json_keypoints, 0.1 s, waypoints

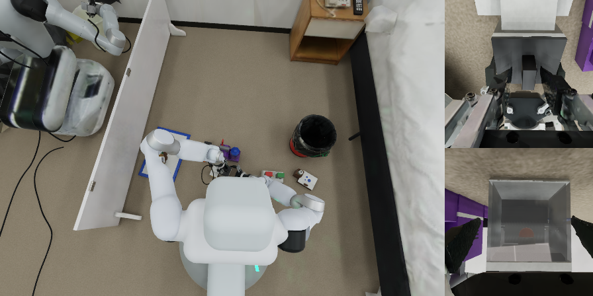R 343 8 39, 31 81 -49, -93 36 -1, 100. L 343 15 105, -9 -28 -96, 94 -34 1, 36. Camera 29 30 1491, 32 1 -95, 5 -100 0
{"right": {"points": [305.7, -90.1, 97.9, 399.3, -13.6, 39.6, 287.3, 29.0, 39.0]}, "left": {"points": [354.4, 49.0, 219.7, 369.3, 5.9, 105.3, 317.2, 25.0, 104.8]}}

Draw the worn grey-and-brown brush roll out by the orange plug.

{"right": {"points": [306.0, -88.3, 103.7, 399.5, -11.8, 45.2, 286.9, 31.1, 45.5]}, "left": {"points": [354.1, 58.6, 239.8, 369.0, 15.7, 125.3, 316.6, 35.1, 124.8]}}
